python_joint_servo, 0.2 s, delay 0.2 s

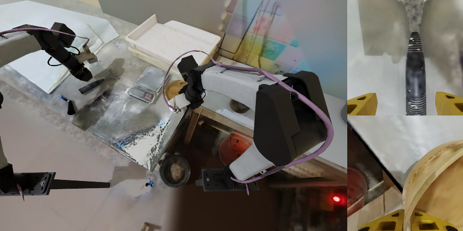R joints 25 98 65 -43 0 -96, 318 -250 74, 21 10 -97, 83 51 23, 4. L joints -16 136 123 -65 4 31, 489 247 81, 18 -12 -98, -74 -67 -6, 51. Camera -21 -177 615, 46 -1 -89, -2 -100 0
right.servo_j([0.442, 1.716, 1.129, -0.750, 0.003, -1.675])
right.gripper.move(0.004)
left.servo_j([-0.282, 2.380, 2.149, -1.131, 0.066, 0.548])
left.gripper.move(0.051)

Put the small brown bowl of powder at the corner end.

right.servo_j([0.467, 1.764, 1.094, -0.646, -0.025, -1.700])
right.gripper.move(0.000)
left.servo_j([-0.279, 2.388, 2.152, -1.179, 0.084, 0.541])
left.gripper.move(0.052)
